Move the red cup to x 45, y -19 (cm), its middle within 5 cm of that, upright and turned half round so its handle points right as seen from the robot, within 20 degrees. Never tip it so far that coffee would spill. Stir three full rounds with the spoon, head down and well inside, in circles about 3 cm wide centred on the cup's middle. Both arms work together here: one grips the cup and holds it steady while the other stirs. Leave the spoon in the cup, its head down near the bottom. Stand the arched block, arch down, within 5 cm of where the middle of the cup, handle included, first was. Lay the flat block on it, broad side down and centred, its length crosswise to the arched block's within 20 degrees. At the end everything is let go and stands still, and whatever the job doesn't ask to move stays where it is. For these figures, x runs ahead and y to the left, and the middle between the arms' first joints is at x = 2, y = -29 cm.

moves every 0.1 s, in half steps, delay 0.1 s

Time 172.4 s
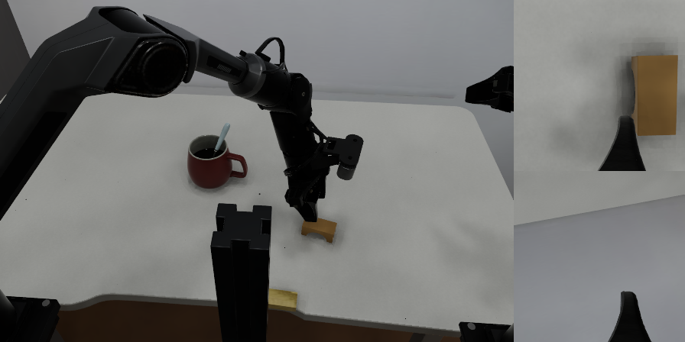C545 R578593379456557569411463474047 L525651377526596488467497405053

L518564497
L516564497
L512546497
L508530498
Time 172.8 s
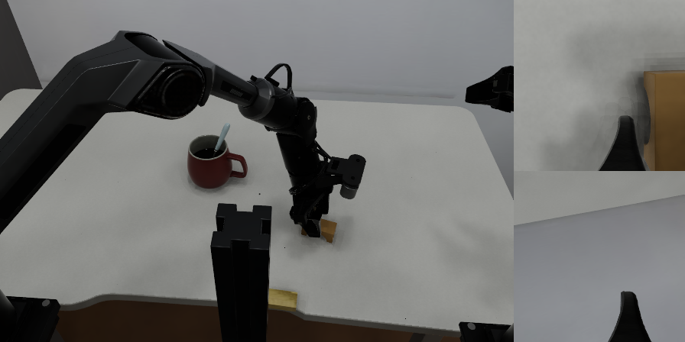C545 R578593379456557569411463474047 L527661376526596487467496406053

L506514500
L504504502
hold
hold
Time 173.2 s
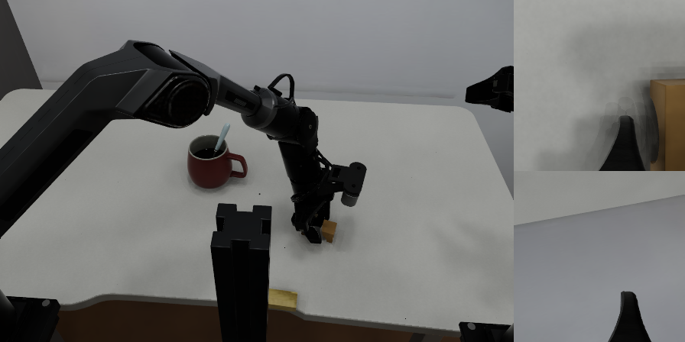C545 R578593379456557569411463474047 L528664376526596487467497406053

hold
L500500500500500500460
L500498500500500500460
L500500500500502500460
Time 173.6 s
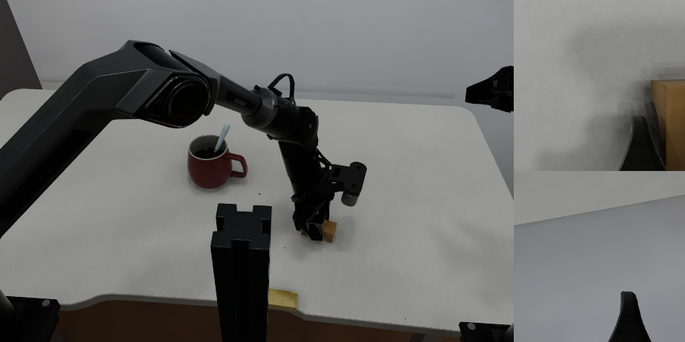C545 R578593379456557569411463474047 L528664376526596487467497406034

L500500500500502500472
L500500500500500500472
L500500498500500500472
L498486498
